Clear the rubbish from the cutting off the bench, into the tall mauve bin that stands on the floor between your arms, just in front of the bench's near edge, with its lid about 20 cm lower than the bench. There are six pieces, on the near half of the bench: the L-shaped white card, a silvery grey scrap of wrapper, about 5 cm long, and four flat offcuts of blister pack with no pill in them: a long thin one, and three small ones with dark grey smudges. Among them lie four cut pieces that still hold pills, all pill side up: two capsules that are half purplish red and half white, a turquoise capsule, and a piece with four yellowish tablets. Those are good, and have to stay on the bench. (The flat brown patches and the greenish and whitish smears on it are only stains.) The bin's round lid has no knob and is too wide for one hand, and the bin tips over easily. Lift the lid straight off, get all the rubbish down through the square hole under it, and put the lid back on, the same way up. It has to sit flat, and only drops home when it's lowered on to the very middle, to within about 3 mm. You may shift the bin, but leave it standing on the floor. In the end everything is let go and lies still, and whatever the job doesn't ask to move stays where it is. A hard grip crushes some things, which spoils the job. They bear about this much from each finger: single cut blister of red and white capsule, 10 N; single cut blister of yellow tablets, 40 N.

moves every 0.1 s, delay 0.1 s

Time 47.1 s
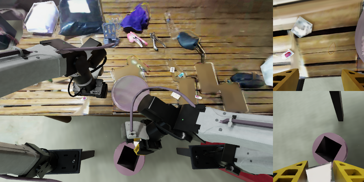C567 R499629252441571461482536592029 L458627301499600498600501492053

R502529483493501497500 L488494531502482499500
R506530483492501496500 L485494532501481499505
R502528483494501499500 L484493535502479499505
R504525484494500497500 L486493531502482499500
R508528484494500495500 L485494531502481499500
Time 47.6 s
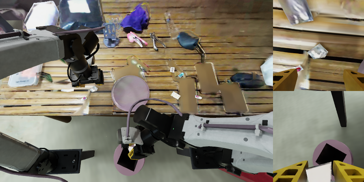C567 R494637247438566458480538590029 L452628313500600498599501516058

R504527486495501498500 L484494534501479499500
R502529483495501498500 L481495539502478499500
R505532482494501496500 L481495536502478499500
R505531484494501496500 L486494527501483499500
R505531486495501497500 L490493521501487499500
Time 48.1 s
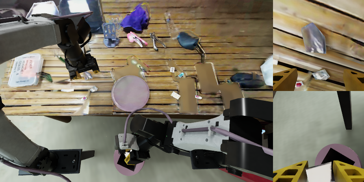C567 R490644242435562456478540589029 L446629325500600498592501540058

R506530486495501497500 L493493514502491499500
R506530486495501497500 L495493509502494499500
R506529486496501496500 L496493507501496499500
R505529487496502496500 L497493507501497499500
R502526489497502498500 L496493507502497499500
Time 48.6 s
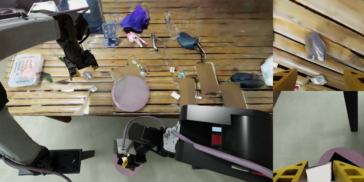C567 R487653237434558453476543587029 L445629327500600498589501546058

R500524492497502498500 L496493506
R499520495498502498500 L497494504
R498515496 L499495503
R499513497 L500496502
R500513497500502499500 L500497501
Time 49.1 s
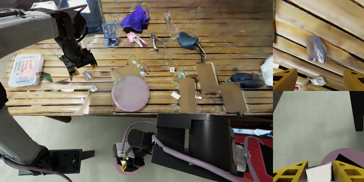C567 R486659233433556451476546586029 L444628329500600499587501548058

R500513498 L500497501
R501514498499502499500
R501513498
R502511499
R503508500
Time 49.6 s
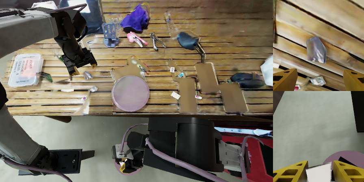C567 R484662232432555451476547585029 L444628329500600499587500549058

R503506501
R503506502
R504506502
R504506501
R504506501
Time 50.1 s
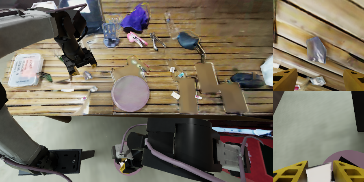C567 R484663232432555451477547585029 L444628329500600499587500549058

R503504501
R503503500
R502501500
R502501500
R502501500
R502501500
R502501500
R502501500
